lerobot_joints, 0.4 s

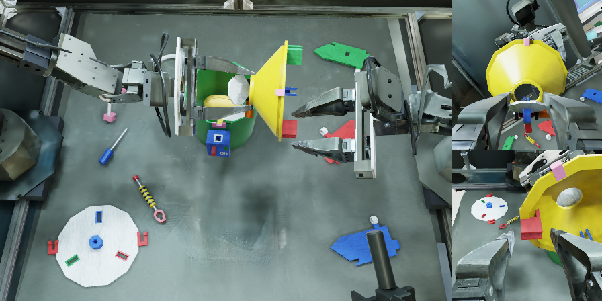R joints 27 -29 48 95 -33 -90, -62 -93 275, 10 94 -33, 99 -8 9, 42. L joints 5 -2 45 13 -48 25, 7 -15 274, -9 -99 7, -82 3 -57, 46. Camera -374 3 836, 44 2 -90, 3 -100 -1
{"right_j1.pos": 26.9, "right_j2.pos": -29.3, "right_j3.pos": 47.9, "right_j4.pos": 95.5, "right_j5.pos": -32.6, "right_j6.pos": -90.5, "right_grip.pos": 65, "left_j1.pos": 4.7, "left_j2.pos": -2.3, "left_j3.pos": 45.1, "left_j4.pos": 12.8, "left_j5.pos": -48.2, "left_j6.pos": 25.2, "left_grip.pos": 72}

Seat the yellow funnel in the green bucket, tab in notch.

{"right_j1.pos": 25.3, "right_j2.pos": -27.2, "right_j3.pos": 46.7, "right_j4.pos": 93.1, "right_j5.pos": -30.8, "right_j6.pos": -88.4, "right_grip.pos": 66, "left_j1.pos": 4.7, "left_j2.pos": -2.3, "left_j3.pos": 45.1, "left_j4.pos": 12.8, "left_j5.pos": -48.2, "left_j6.pos": 25.2, "left_grip.pos": 1}
